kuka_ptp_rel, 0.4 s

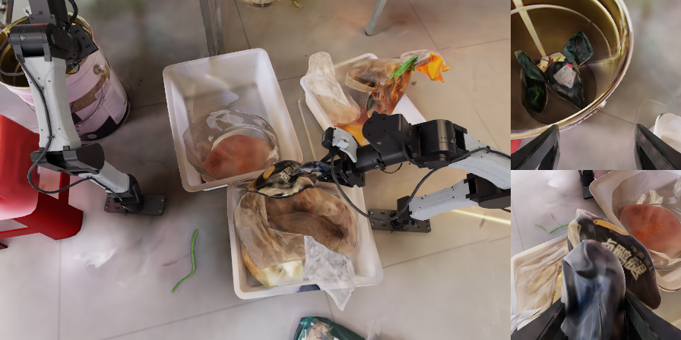R joints 85 74 96 -65 -6 9, 15 -122 352, -3 74 -67, 97 -13 -19, 41. L joints 8 85 122 -86 -15 -27, 304 538 394, 59 34 -73, 61 -78 13, 59. Camera -282 28 1020, 39 2 -92, 6 -100 1

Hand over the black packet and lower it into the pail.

R: PTP_REL {A1 -0.69, A2 1.19, A3 -0.23, A4 1.58, A5 -0.89, A6 -1.03}
R: GRIP(0.0)
L: PTP_REL {A1 -6.04, A2 -5.56, A3 -3.15, A4 -0.29, A5 3.36, A6 3.18}
L: GRIP(58.9)
